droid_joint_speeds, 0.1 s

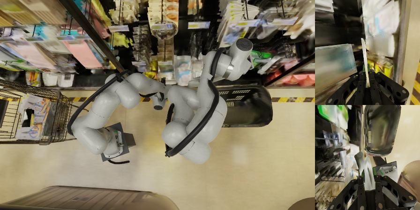R joints -39 -60 -29 -164 -26 106 54, 92 -564 620, 0 -1 -100, -99 16 0, 31. L joints -60 61 -8 -108 134 127 -76, 335 -238 214, 76 -37 -53, -50 19 -84, 9. Camera -191 -152 1687, 22 3 -98, -32 -94 -10

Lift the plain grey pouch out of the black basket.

[-0.02, -0.11, 0.07, -0.02, 0.07, -0.15, 0.09, 1.00, -0.01, 0.50, 0.07, 0.50, 0.30, -0.16, -0.22, 1.00]
